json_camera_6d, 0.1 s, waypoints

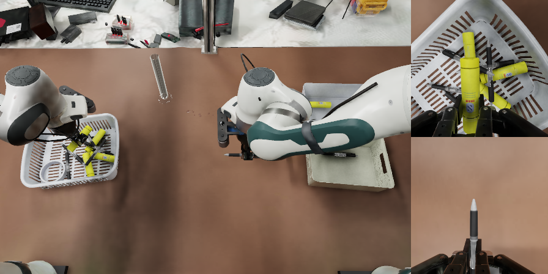R 131 56 912, 3 55 83, 2 -83 55, 9. L -432 12 926, -7 43 90, 87 46 -15, 24. Camera 937, -2 -48 -88
{"right": {"position": [0.131, 0.056, 0.912], "rotation": [-0.999, -0.005, 0.036, 0.024, -0.834, 0.551], "gripper": 0.009}, "left": {"position": [-0.432, 0.012, 0.926], "rotation": [0.482, -0.773, 0.412, 0.873, 0.462, -0.154], "gripper": 0.024}}

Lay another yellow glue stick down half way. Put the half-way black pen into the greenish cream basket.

{"right": {"position": [0.230, 0.059, 0.897], "rotation": [-0.999, -0.032, 0.042, 0.051, -0.774, 0.632], "gripper": 0.000}, "left": {"position": [-0.322, 0.020, 0.919], "rotation": [0.714, -0.620, 0.325, 0.700, 0.651, -0.294], "gripper": 0.000}}
